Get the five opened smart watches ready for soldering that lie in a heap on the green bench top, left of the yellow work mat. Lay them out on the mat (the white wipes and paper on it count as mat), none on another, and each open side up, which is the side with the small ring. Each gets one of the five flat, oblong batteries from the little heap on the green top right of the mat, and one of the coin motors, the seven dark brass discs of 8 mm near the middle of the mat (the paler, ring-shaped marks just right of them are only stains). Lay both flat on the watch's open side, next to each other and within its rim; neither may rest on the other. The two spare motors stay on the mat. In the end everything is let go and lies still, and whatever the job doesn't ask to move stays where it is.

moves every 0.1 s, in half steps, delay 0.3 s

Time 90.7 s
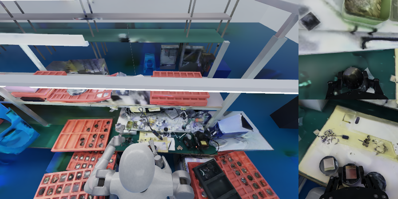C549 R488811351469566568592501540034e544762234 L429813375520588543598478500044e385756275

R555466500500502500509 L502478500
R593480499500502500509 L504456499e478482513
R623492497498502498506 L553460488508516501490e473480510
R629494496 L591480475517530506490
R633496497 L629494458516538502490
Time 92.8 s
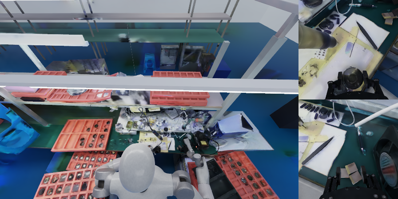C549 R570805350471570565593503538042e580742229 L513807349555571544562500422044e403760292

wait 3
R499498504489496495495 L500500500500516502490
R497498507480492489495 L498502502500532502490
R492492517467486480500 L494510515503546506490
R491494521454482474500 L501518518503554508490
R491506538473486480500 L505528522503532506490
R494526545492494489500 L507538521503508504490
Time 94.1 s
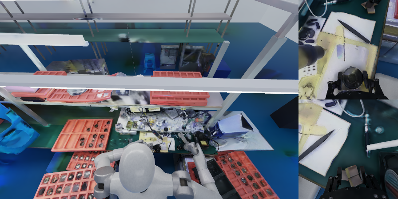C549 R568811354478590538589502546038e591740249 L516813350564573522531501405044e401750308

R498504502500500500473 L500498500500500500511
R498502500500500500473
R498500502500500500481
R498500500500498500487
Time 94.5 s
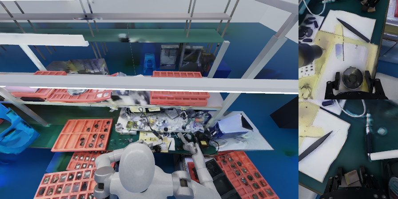C549 R568815355478590538589502546034e590742251 L516814350564574522531501405055e402751307

R498500500500500500487
R500500500500500498487
L494482501
L486464502
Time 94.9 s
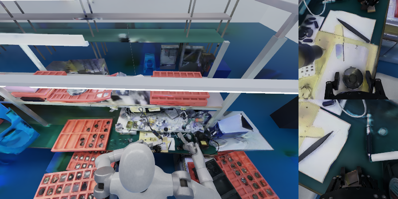C549 R568815355478590538588502547025e590742251 L516814350564573522531501405056e401751307

L440468517500500502500
L397480527501500506500
R498480500e512484500 L370490535499498510500
R498462500e518478499 L369488531499498508500e417458473
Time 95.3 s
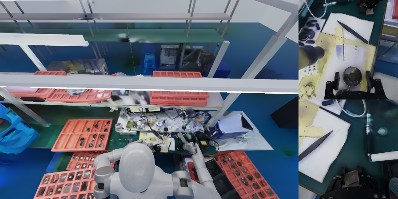C549 R568815355478590538589501547025e590741252 L514810350565573521530500405056e398750307

R461460495504482497490 L365490533501498508500e421456467
R422466491508468497490 L365494531501498508500
R389474487510458497490 L365494531499498510500
R381476488512454496490 L364494535499498510500
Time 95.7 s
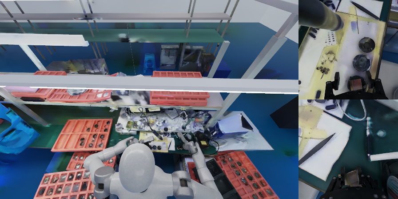C549 R566810355478590538588501548025e592739252 L490807355561577520530501405056e383741304

R377476487512452496490 L364492535501498510500
R379476489512452496490 L360496536501498510500e457458464
R378476491512452496490 L363496533501498510500e465464465
R378476493512452496490 L367500531499496508500
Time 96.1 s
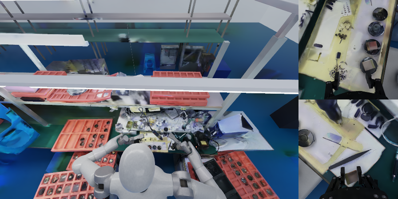C549 R545806352469588536570495571025e594737255 L464806360556580519530502405056e370731298

R376476495512452496490 L394500525499498508500
R374478496512454498490 L418500522501498506500
R401480500510464501490 L461498512
R427484500508474501490 L481502507
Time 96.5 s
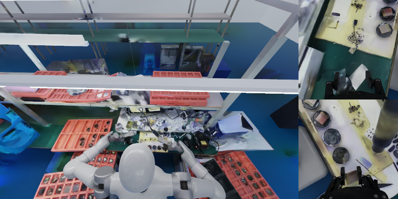C549 R521803349461587530542488590025e594738265 L439805366552583519530504405056e363723292

R466492503504488499490 L498500502
R488498500
R500500502
hold
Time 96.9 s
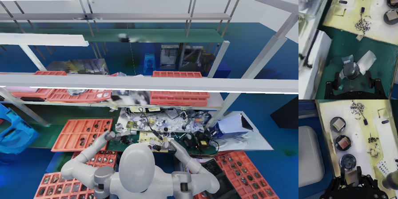C549 R504800348456586526521482596025e590742275 L431805368550584520530504405056e361721291

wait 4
R491526505490486503490 L507520505501486494500
R481550511481474509490 L515538508502472488500
R484552518483476508490 L516550500498476488500
R486546518489482506490 L512546496499484492500
R491526509494490503490 L506528499499492496500
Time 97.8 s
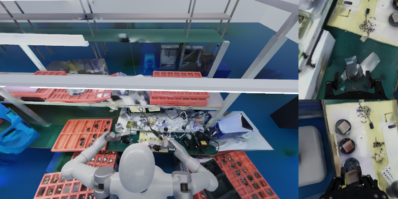C549 R501804348452586517514488598025e588742278 L432807370551582525537505407056e362722291

R495510505 L503514495
R498500502500500502514 L502504500500500498476
R500500500500500500514 L502504498500500498476
R500500500500500500511 L500502498498500500484
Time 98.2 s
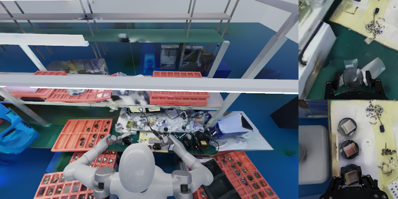C549 R499811350448585506503495600025e584744284 L434814370552580530546503411056e363726289

L500502498498500500490
L500502498498500500490
L500502498500500500490
hold
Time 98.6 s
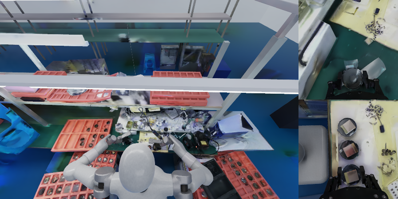C549 R499811350448585506503495600037e584744285 L434815370552580530546503411044e363726289

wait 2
R506482501
R510464501500502500500
R557466500500524500500 L502480498
R596480496500542502500 L504460497
R625500486496552499500 L548460493500502500490
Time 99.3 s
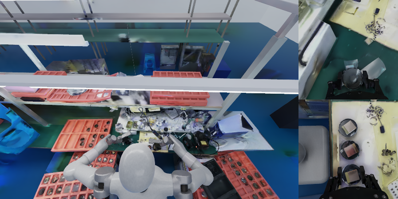C549 R500809350448585505503496600037e585743283 L434815370552580530546503411044e363726289

R627504482494554499500 L587470486500506500490
R631504482496554499500 L626480476500512498490
R632506479494554499500 L632486473500512498490e544556526
R632510475494552499500 L636488473500512498490e554564527
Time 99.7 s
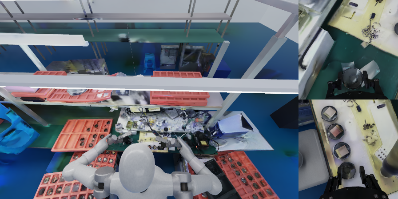C549 R517804351450584521533496594037e593738270 L439810368551581529546503411044e363726290

R628510476494552499500e502476413 L634488475500510498490
R626512474494552499500e488492415 L632488475500510498490
R620514475492554503500 L634488473500512498490
R592514477494540503500 L634490473500512498490
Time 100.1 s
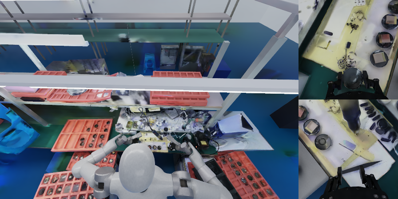C549 R543803350461584538566497575037e599729253 L464808362553582524539502408044e372736295

R568514484496528501500 L632492473500510500490
R533508489496514501500 L630492474500510500490e597542531
R511504494498506500500 L632492473500512500490
L629496472500510498490
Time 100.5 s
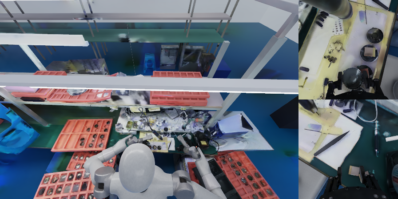C549 R564804348473584546586499551037e596729241 L489807357554582520533501406044e387745303

L626496474500510500490
L596498480500508500490
L571496488500506500490
L532500498
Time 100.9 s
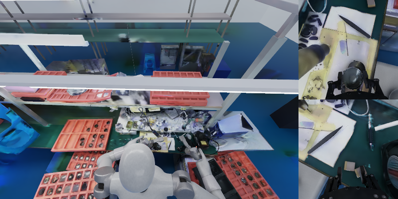C549 R567805347475585547588500547037e595730239 L515807351555582515526500403044e406752309

L514496500
L501498504
L501498504
L501498504
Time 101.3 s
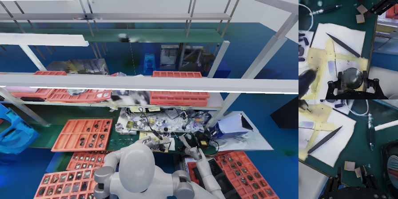C549 R567805347475585547588500547037e595730239 L527807348555582513523500403044e417753311

L501498504
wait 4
R495520511513500506500 L510514503499508496490
R489542520524500515500 L519528503499516494490
R491556507518502514500 L511536509500512498490
R494550503509502509500 L507534507500508500490
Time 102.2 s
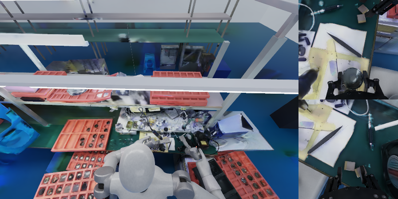C549 R567805348475584549588499547037e594730239 L527807349556582512522500402044e417752312

R497528505505500503500 L504522501
R500514502 L500510502
R500504502500500500473 L500502500500500500514
R500502500500500500473 L500500500500500500514
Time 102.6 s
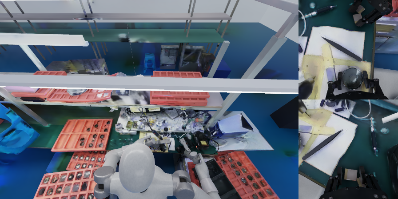C549 R565813350469576558588500547037e591735236 L530813350559581508514499401044e419750314

R500502500500500500481 L500500500498500500511
R500502500500500500487
R500502500500500500487
R500502500500500500487
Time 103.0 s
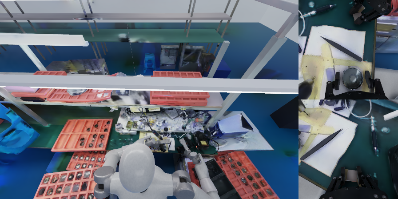C549 R565814350469575558588500547024e590735237 L530814350559581507514499401055e419750314

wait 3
L496482501
L490462501
R500482500 L451454513507492481460
R500464500 L414460522511484466460
R460454502502476500490 L389490532508482469469
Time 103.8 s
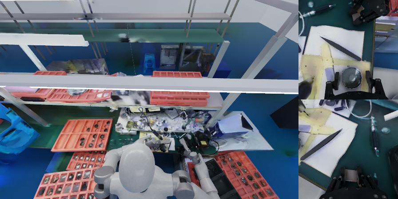C549 R565814350469575558588500547024e590735237 L529812349558581506514498401056e417750314

R419458499502452500490 L400498538506486471488
R401464502502436500490 L400506550506488473500
R402470506502432500490 L395512555507488475500
R406472509504430497490e517508589 L396522565506490483500
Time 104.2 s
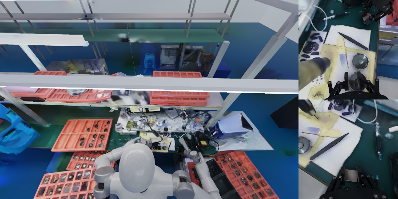C549 R560809349463576554583501556024e593733239 L515805355573566517522501402016e399751305

R405470513504430499490 L403532570503492490500
R398468518504434501490 L432526560501494494500e497502494
R394470521506436501490 L450522545e506506497
R416472522507450503490 L481510521
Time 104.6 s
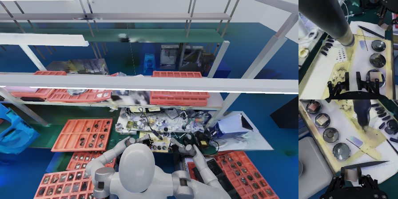C549 R539806346442576529547502588024e597731253 L496807366582552524528501404015e387749298

R438478521505466503490 L493504509
R471488512504484501490
R487490508502494502490e502494516
R500496502e507490507
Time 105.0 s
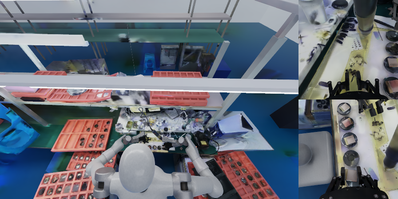C549 R522803348435576505508501600024e593738270 L488810373582551526530500405015e387749298

R503496504
R502496502
R502496502
hold
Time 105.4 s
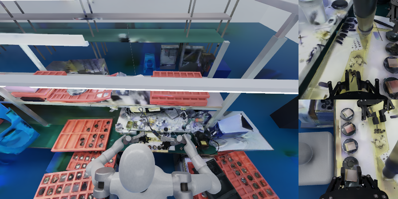C549 R519802349434575502503501600024e592739274 L488810373582551526530500405015e387749298

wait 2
R484518500502494502490 L500498498500488498500
R468538501503486504490 L502498498500476498500
R464548499501486504490 L502500488498460500500
R472542502501490504490e484510529 L502498486500446500500
R484526500e499494520 L510500482498444498500
R496512503 L516504484495446497500
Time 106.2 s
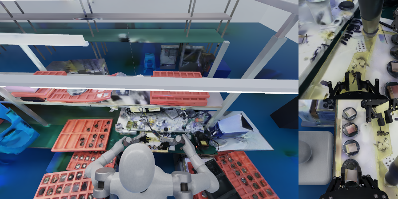C549 R516806349433574499498499600024e590741276 L488810375578550537542501409015e387751294

R503504504502500498517 L526510500497470496500e553538462
R502502502500500498517 L532522512497492496500e548524493
R502502500500500500514 L515524518
Re509486509 L507518507
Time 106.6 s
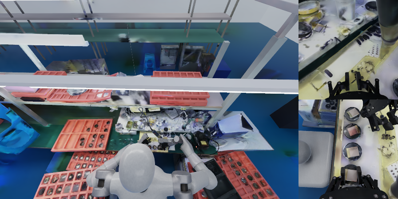C549 R513811349432573497494499600025e589741279 L489810374559550563572502431015e391758282

R506484497e519476505 L504512499
R514466500500502498500 L504508497
R529468502498530498500 L504504497500500500485
R546484500495556497500 L503502495500500502485
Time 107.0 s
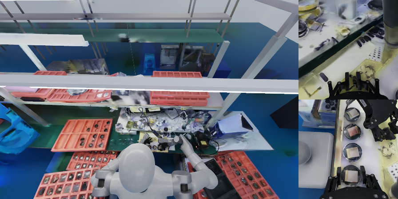C549 R513811349432573497494499600040e590740279 L492813376558550565574500433015e397761282

R570502484491566495500 L501502496500502502492
R580504479489568495500 L501502496
R578506477489570495500 L501502496
R567508476489568495500 L500504498
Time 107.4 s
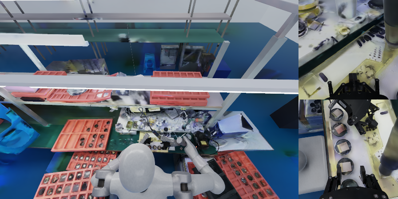C549 R520804351434574515522499598040e596733272 L492814377558550565574501433000e397761282

R563512473487568496500 L501480496
R563512475487568496500e499486436 L503458493
R565512475490568497500e484510432 L520458471500530498500
R561510475490570499500 L531474449500560498500
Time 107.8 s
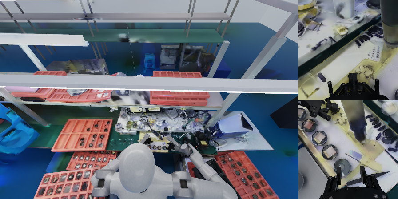C549 R535803352451576542567502574040e602724257 L493813376558550564574501433000e397761283

R559510475488572500500 L532486441500572502500
R556506482490572501500 L537490436503576504500
R555504486494572501500 L539492436502576502500e511476567
R557502490494570501500 L536496440502574502500e534482570
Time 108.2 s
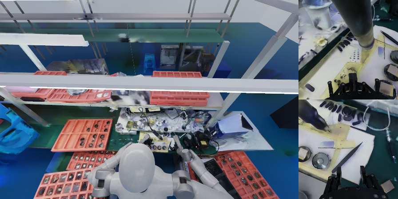C549 R551804350480580556595502531040e598726245 L498807367575550545552499414000e392757288

R555502492494568503500 L534496455500558500500
R556500498496568501500e391598501 L526496470502542502500
R538502501496552501500e407578511 L514498486502520502500
R519502503499538504500 L506498499
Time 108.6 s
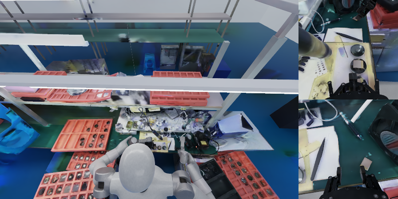C549 R565805347511584554598500480040e584742236 L506806353587550501501500400000e393752300

R507502503501518504500
R496502503501506504500
R494502501
R494504499
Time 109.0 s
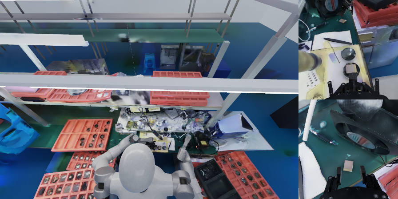C549 R574805346528584546586499449040e570754237 L508806351586551490488501401000e396750305

R494504499
R494504499
R496502499
hold
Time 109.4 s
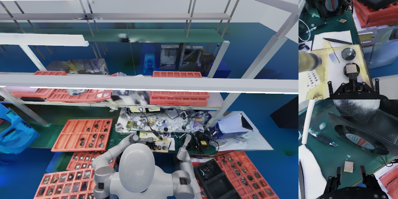C549 R574804346528584546585499448040e569755238 L508806351586551490488501401000e397750306

hold
hold
R503520510 L491502509500488498500
R506542517 L482502519500476498500
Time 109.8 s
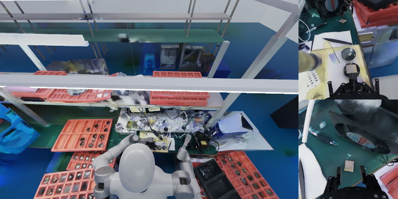C549 R574805346528585545585500448040e569755238 L509806351586551490487501401000e396750305

R506546515500500502500 L464504533498454500515
R505540509 L454502547498438500515
R505526505e490506503 L446506546498432498513
R502512502e488508502 L444508546500432498500
R498504500500500500471 L446512544500432498500
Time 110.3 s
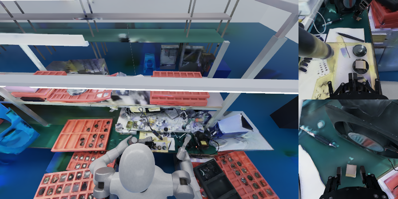C549 R574812349527585546585501448040e569756239 L504806357586550511512501401006e392752298

R502500500500500500471 L448512544498432498500e528540415
R502500500500500500479 L464510529498450498500e537534434
R500500500500500500491 L476506519497464496500
R500500500500500500491 L486502512500482498500
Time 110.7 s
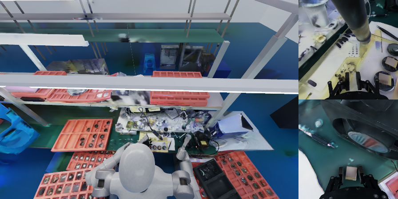C549 R574815349527585546585501448026e568757240 L493808368570550551558502419014e389757283

R500500500500500500491
R498480500
R494458499
R443450500502476500490
